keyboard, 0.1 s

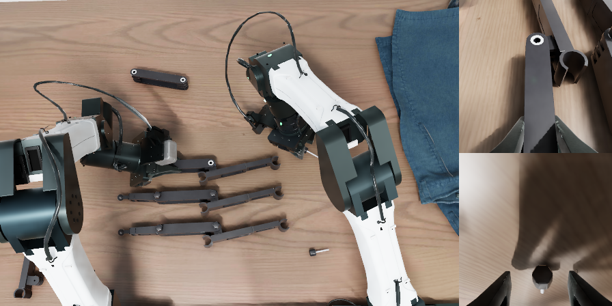R 139 889 330, 35 90 -25, 55 2 84, 39. L -132 882 289, 81 59 3, 4 -1 -100, 19. Camera 907, -2 94 34, 100 2 0

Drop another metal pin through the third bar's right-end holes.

R> f1 x1 L> x8
